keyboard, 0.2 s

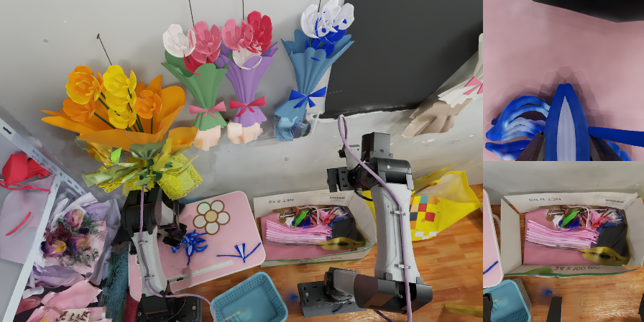R 299 684 396, -4 90 44, 100 0 8, 90. L -324 1141 361, -9 100 2, 36 2 93, 26. Camera 1455, -2 82 57, 100 3 0

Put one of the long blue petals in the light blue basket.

L> d3 r33 s3 x26
